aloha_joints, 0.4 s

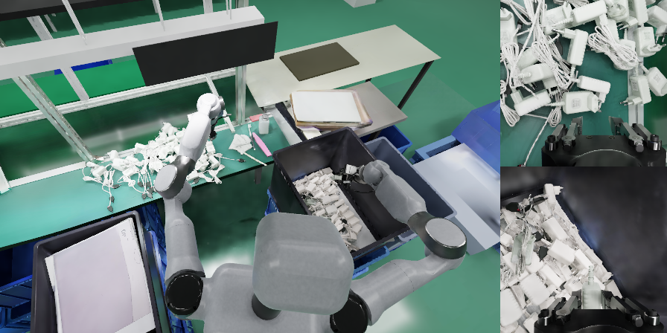R joints -138 -33 86 75 33 -6 -41, 640 -337 19, 43 26 -87, 90 -11 41, 24. L joints 154 70 -145 -33 -152 -35 -85, 754 304 114, 27 13 -95, 86 42 30, 37. Camera -93 48 1134, 56 3 -83, 10 -99 3
[2.688, 1.220, -2.535, -0.577, -2.647, -0.619, -1.481, 0.42, -2.404, -0.573, 1.497, 1.316, 0.569, -0.102, -0.709, 0.27]

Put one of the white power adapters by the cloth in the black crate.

[2.737, 1.256, -2.563, -0.463, -2.670, -0.560, -1.382, 0.43, -2.539, -0.815, 1.477, 1.083, 0.658, -0.257, -0.807, 0.00]
